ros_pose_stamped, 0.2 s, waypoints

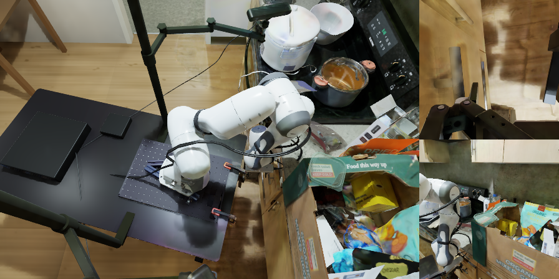R 302 175 225, 19 -30 -94, -98 -13 -15, 88. Camera 161 -354 1513, -12 47 -88, 97 24 0
pose: {position: {x: 0.3018, y: 0.1746, z: 0.2246}, orientation: {x: 0.733, y: -0.657, z: 0.171, w: 0.050}}
gripper: {position: 0.0876}

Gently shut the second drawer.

pose: {position: {x: 0.3296, y: 0.1827, z: 0.2146}, orientation: {x: 0.729, y: -0.655, z: 0.199, w: 0.020}}
gripper: {position: 0.0873}
